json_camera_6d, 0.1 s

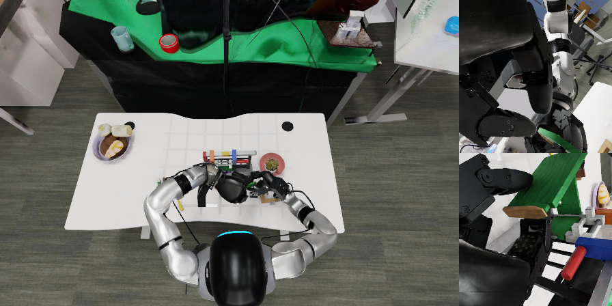R 72 135 949, -94 35 2, -32 -88 36, 5, tips -8 82 124, 3 97 123, -44 50 62. L 44 123 879, 47 -6 88, -57 -78 25, 11, tips -14 -78 124, -12 -99 123, -52 -47 58. Camera 1077, -2 -42 -91
{"right": {"position": [0.072, 0.135, 0.949], "rotation": [-0.143, -0.333, -0.932, -0.316, -0.877, 0.362], "gripper": 0.005, "thumb": [-0.008, 0.082, 0.124], "index": [0.003, 0.097, 0.123], "middle": [-0.044, 0.050, 0.062]}, "left": {"position": [0.044, 0.123, 0.879], "rotation": [-0.672, 0.622, 0.402, -0.572, -0.781, 0.252], "gripper": 0.011, "thumb": [-0.014, -0.078, 0.124], "index": [-0.012, -0.099, 0.123], "middle": [-0.052, -0.047, 0.058]}}

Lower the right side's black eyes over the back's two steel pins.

{"right": {"position": [0.084, 0.134, 0.958], "rotation": [-0.193, -0.330, -0.924, -0.264, -0.889, 0.373], "gripper": 0.000, "thumb": [-0.008, 0.082, 0.124], "index": [0.002, 0.097, 0.123], "middle": [-0.044, 0.050, 0.062]}, "left": {"position": [0.036, 0.113, 0.876], "rotation": [-0.686, 0.587, 0.430, -0.569, -0.801, 0.186], "gripper": 0.017, "thumb": [-0.014, -0.079, 0.123], "index": [-0.012, -0.099, 0.123], "middle": [-0.052, -0.047, 0.058]}}
